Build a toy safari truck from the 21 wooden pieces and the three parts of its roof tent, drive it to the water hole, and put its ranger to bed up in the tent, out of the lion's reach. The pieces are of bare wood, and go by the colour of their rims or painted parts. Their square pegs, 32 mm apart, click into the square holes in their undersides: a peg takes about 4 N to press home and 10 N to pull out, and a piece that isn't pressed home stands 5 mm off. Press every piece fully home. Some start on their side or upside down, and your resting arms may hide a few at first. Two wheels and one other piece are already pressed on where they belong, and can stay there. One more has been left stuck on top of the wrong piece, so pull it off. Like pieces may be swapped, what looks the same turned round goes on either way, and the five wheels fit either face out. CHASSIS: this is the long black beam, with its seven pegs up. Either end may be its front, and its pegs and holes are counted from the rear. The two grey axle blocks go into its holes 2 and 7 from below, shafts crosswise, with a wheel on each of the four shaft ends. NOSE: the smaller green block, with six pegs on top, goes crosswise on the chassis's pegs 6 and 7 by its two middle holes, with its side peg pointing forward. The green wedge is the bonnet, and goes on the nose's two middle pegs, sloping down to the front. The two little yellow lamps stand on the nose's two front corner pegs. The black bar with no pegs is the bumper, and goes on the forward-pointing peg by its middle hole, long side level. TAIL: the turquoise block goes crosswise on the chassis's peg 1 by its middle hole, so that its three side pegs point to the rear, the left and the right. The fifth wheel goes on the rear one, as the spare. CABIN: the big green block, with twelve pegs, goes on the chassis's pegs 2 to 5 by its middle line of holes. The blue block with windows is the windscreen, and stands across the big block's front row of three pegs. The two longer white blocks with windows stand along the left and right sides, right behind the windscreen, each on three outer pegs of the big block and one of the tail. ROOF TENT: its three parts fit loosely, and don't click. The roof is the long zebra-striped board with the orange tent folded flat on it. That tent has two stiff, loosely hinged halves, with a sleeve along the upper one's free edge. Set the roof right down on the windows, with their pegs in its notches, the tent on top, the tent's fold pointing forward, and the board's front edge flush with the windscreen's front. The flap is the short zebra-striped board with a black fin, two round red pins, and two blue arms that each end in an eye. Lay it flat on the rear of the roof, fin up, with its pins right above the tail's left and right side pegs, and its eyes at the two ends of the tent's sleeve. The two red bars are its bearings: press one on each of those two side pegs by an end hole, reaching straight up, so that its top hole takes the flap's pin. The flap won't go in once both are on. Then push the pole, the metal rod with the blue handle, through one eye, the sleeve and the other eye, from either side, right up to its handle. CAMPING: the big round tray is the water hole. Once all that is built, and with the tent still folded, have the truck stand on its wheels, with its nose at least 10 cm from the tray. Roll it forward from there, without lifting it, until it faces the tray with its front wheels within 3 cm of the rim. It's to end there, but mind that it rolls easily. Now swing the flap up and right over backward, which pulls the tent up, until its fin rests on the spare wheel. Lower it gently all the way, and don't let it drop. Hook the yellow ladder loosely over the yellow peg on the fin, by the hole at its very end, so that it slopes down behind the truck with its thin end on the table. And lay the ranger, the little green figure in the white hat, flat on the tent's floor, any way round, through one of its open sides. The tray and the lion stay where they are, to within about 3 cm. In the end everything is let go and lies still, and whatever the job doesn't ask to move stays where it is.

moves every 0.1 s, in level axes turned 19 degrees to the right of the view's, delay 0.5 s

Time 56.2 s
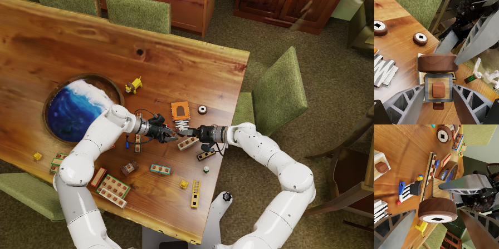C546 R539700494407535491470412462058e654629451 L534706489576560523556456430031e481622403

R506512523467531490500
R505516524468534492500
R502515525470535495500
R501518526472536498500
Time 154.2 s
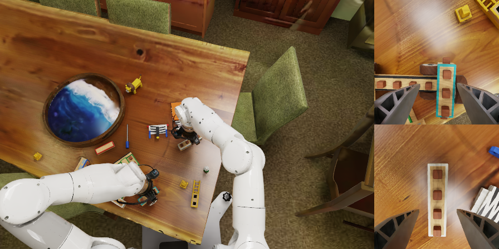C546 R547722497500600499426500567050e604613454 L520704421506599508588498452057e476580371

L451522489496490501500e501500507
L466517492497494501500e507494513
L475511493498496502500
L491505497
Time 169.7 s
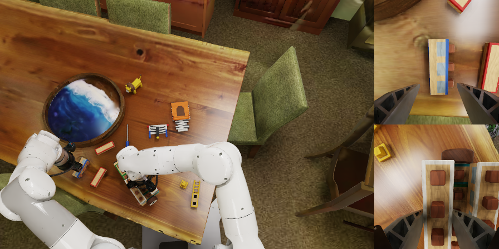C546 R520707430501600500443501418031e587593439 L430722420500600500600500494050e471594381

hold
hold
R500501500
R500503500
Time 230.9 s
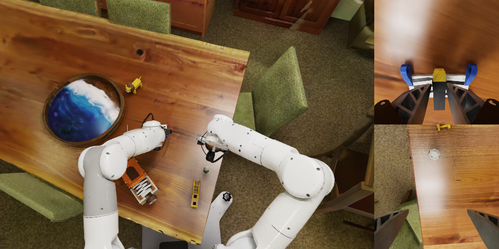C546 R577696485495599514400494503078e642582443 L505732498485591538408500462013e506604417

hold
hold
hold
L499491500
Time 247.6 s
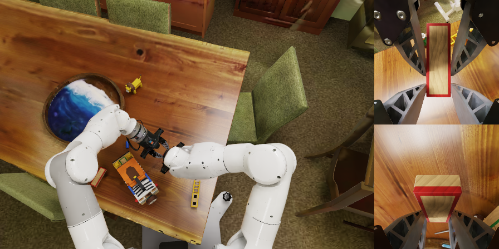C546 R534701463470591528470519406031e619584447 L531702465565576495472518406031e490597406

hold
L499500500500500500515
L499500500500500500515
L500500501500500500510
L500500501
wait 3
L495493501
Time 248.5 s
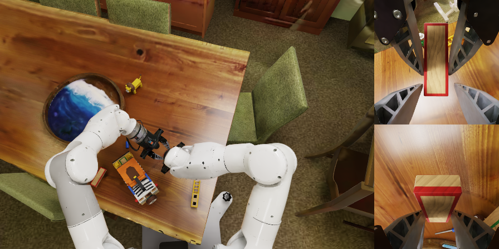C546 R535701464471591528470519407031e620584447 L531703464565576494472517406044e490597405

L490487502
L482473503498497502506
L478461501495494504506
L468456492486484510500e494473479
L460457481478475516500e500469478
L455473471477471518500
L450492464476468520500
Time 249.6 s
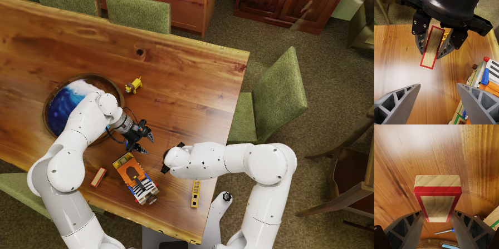C546 R534701463470591528470519406031e620584447 L510681459550586492507487401049e489583396

L454534459489472519500
L456536461490473518500
L459541462492474517500e486513500
L460544463494476516500e481518500
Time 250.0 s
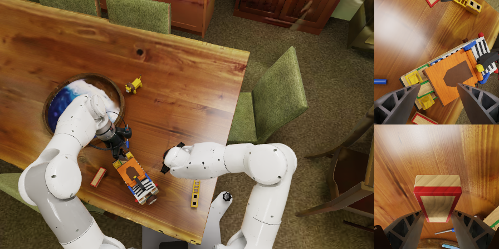C546 R534701463470591528470519406031e620584447 L485690440525595483565471430049e492577392

L467545467495479513500
L470545471496482511500
L479533480498489507500
L486521487499494504500
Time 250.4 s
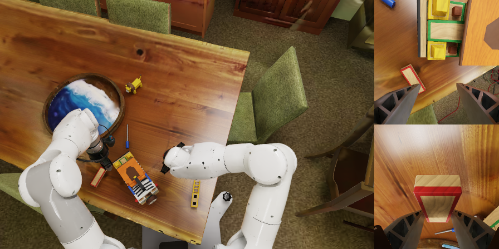C546 R534701463470591528470519406031e620584447 L468703427507597478591484460049e490579393

L494509496500497502500
L499503498e502501504
Le503499503
hold
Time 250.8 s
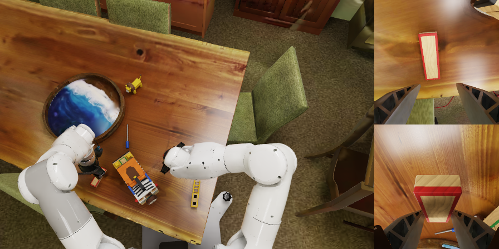C546 R534701463470591528470519406031e620584447 L456721415498597474599498485049e484586394

hold
hold
L500508498
L501515497
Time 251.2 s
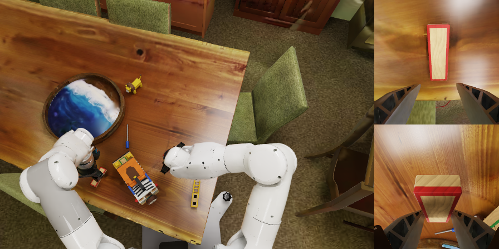C546 R534701463470591528470519406031e620584447 L454723414497597474599500487049e483589395

L502522496
L500526497
L500522497
L500515498
L500507501500500500470
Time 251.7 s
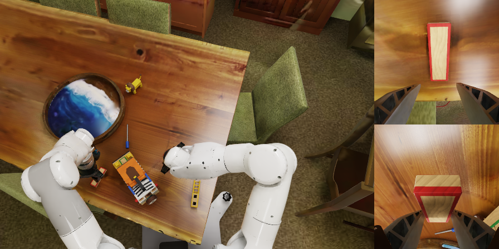C546 R534701463470591528470519406031e620584447 L454726413497596474599500487049e483591396

L500502501499500500470e502503504
L500500502500500500482
L500500500500500500489
L500500500500500500488
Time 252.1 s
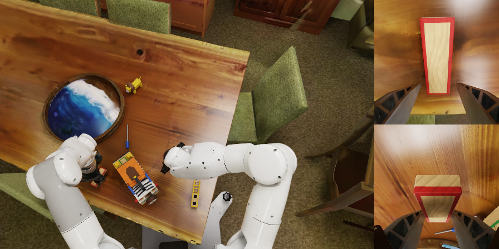C546 R534701463470591528470519406031e620584447 L454735412497596474599500487049e482596398

L501500500500500500488
hold
hold
hold
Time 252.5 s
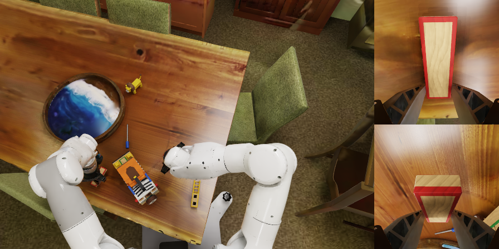C546 R534701463470591528470519406031e620584447 L454735412497596473599500487031e482597398

hold
R502494498499501500490 L500493500
R504488496498502501490 L500486500
R505488492488513505490 L500474503504500497490
R507492488478523507490 L501465506508499494490
R505499488473530507490 L502458520516497486490
R504506485470533507490 L507456532523497480490
R504512485469534504490 L504456540525497479490
R505516486468534500490 L506458544525497479490
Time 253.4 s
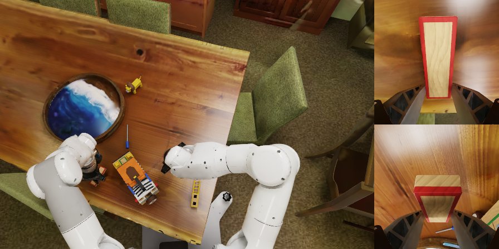C546 R536699461470593523462510408031e624584447 L455730413499597475599498487031e481592394

R504517485468534497490 L504463542523497482490
R504519485468533495490 L504466540520497484490
R502520484467532493490 L503476529513498489490
R502520483467532490490 L501485518508499494490
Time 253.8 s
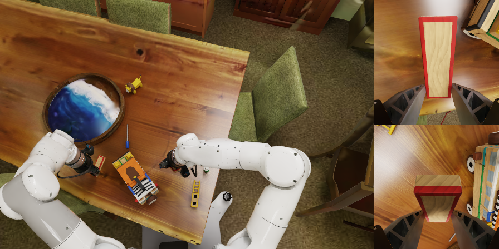C546 R538701453466594492422467447031e631590450 L459709428529595509595473486031e475586378

R499519482468530487490e484524508 L507489503506500497490
R497519480468528485490e482527507 L511491491505501498490
R496514484474521487490 L525495474510502499490
R495509486479516489490 L535497463515503499490
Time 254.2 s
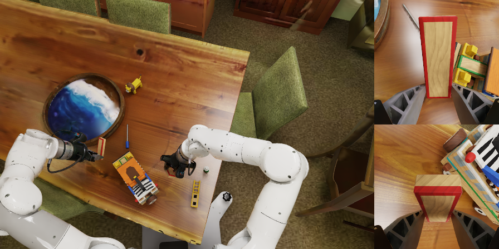C546 R539708444463586464407464509031e629600454 L461697442546583532589458480031e469588369

R492503488490508495490 L548505452517504497490e502497431
R492501488 L549510449519504498490e507497443
R494498492 L551517448519504497490
R498498496 L548521448519503498490
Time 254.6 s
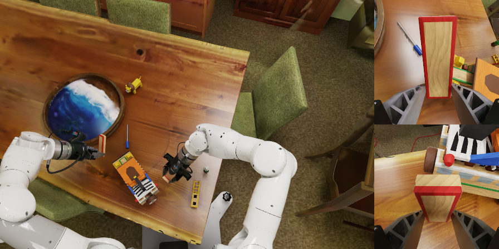C546 R538714436462574445413492549031e625608456 L465693439547578541588461474031e469587360

L547525451520502499490
L548529453521502499490
L547535461521501500490
L546540467521500500490
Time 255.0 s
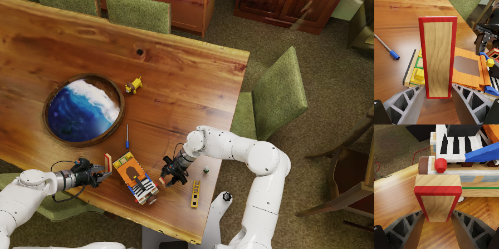C546 R535715432461571441417501556031e623612457 L486696419552560561585472455031e469587338

L534536484517500500490
L525534497513500500490e494561489
L515519507506500499490
L509506509
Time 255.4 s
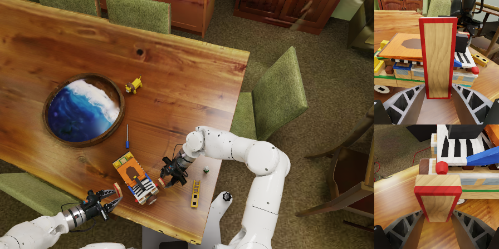C546 R535715432461571441417500556031e623612457 L503706404553541574583489446031e467597332

L504501506
L503499503
hold
hold
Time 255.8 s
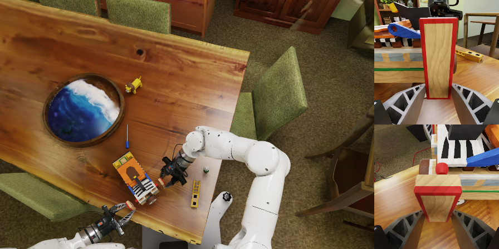C546 R535715432461571441417500555031e623612457 L514718401553527580583499445031e463618328

hold
hold
hold
hold
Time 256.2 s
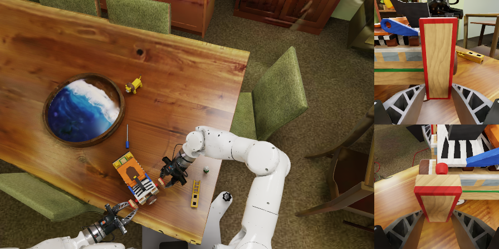C546 R535715432461571441417500555031e623612457 L515718403554526580583499445031e463620328

hold
R497500500 L498502499
R494499499499500501490 L497505499499501501490
R496500499 L497504499
L498501500
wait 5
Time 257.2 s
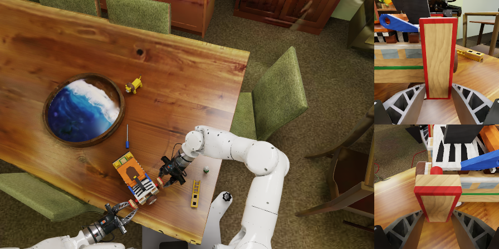C546 R533714432460570441417500556031e622612457 L514719403554527579583499444031e463620328

R499501498 L500500501
R498501496 L501500503
R498500496 L501500504
R498500497 L503499503
R498500498 L504499503
R498500497 L504499503
R498500497 L503499503
R499499498 L502499502
R499499498 L502498502
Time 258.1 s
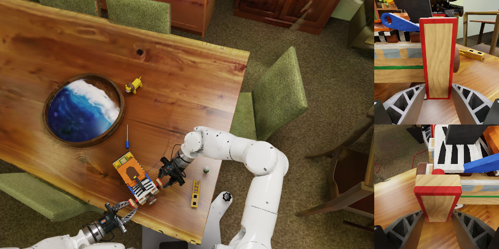C546 R533715431461570441417500555031e622613457 L514720403554528579583499444031e463620328

R500500498 L502497502
R499499499 L502498502
R498499499 L503499501e498501506
R499498499 L503499502e498501506
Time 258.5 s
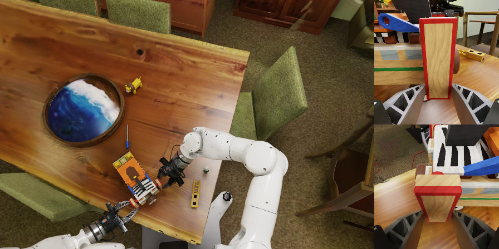C546 R532715430461570441417500555031e621613457 L515719404554528579583499444031e463620328

R500498499 L502498504
R500498499 L500498504
R500498499 L500499502
R500498499 L500499502
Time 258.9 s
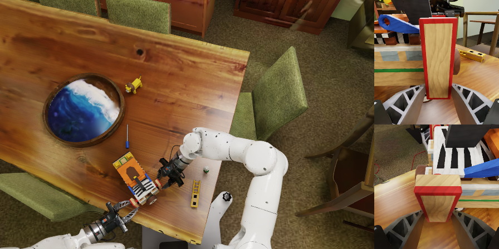C546 R532715429461570441417500555031e621613457 L515720404554528579583499444031e463620329

L500499502
hold
hold
hold
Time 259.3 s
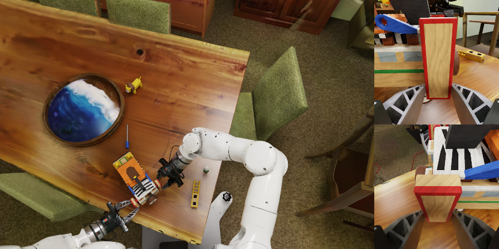C546 R532715429461570441417500555031e621612457 L516719404554528579583499444031e463620329

R499500497 L501499503
R498500495 L503498505
R496499493499499501490 L505497506
R495498491 L505496507502501499490
R496498492 L504496505
R497498494 L502497504
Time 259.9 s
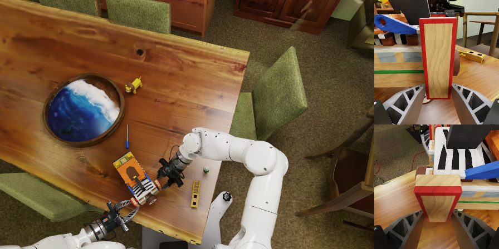C546 R532715429460570441417500556031e621612457 L516719405554528579583499444031e463620329

R498498494 L502497503
R498498494 L502497503
R498498494 L502497503
R498498494 L502497503
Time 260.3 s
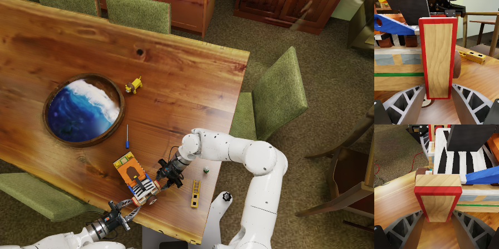C546 R531715428460570441417500556031e621612457 L517719406554528579583499444031e463621329

R498498494 L501497503
R498498494 L502497503
R499499497 L501498501
R500500500500500500490 L500500500500500500490
R501501501 L499501499
R501501503 L498501498
R501501503 L498501498
R501501502 L498502498
R501501502 L498502498
R501501502 L498502498
R501501502 L498502498
R501501502 L498502498
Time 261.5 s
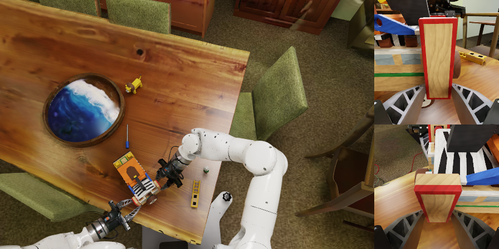C546 R531715428460570440417500556031e621612457 L517719407555527579583499444031e463621329

R501502502 L499502498
R501502502 L499502498
R501501501 L499501499
R500500500 L500500500
R500500500500500500514 L500500500500500500514
R500500500500500500514 L500499500500500500514
R500500501500500500510 L500500499500500500511
L501500499
L502500499
L502500499
L502500499
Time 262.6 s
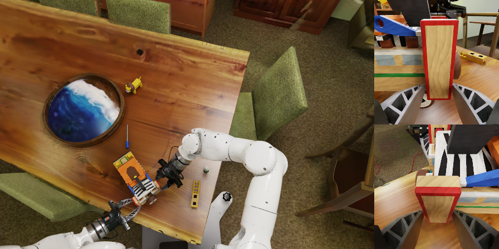C546 R531714428460570440417500555043e621612457 L516719407554527580583499444042e463621329

R501493503 L499493495
R503485506 L496487491
R512474516506501497500 L485476487500501504480
R520468525512501494500 L477467485501502509480
R532473539519500490500 L463462493502505521488
R543484549524501487500 L454459500503508531500
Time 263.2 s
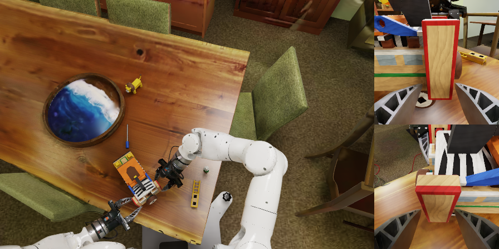C546 R532713428460570440417500555044e622610457 L516718406554527580583499444044e463618330

R548490553524501487500 L450465517504512539500
R548493553523501488500 L452474529503516542500
R549496553522502489500 L459481541503520542500e522465509
R548496553521501489500 L464489546502522541500e512479512
